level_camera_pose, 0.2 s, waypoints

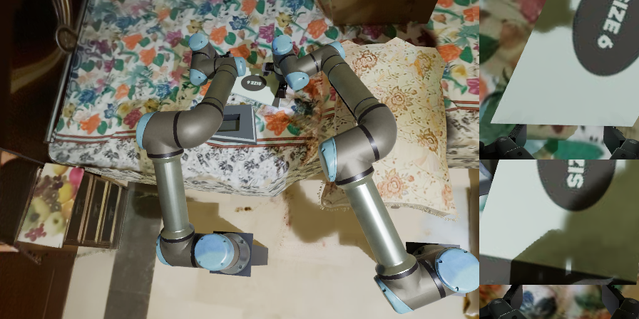R -122 1297 744, -9 100 1, 20 1 98, 88. L -387 1303 827, 13 99 0, 8 -1 -100, 87. Camera 1372, -24 92 30, 97 25 0
R469824436491600501520501598088 L403826457513599500508499400087

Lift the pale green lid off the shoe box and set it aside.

R469828437491600501520501598088 L405830457514599500507498400088
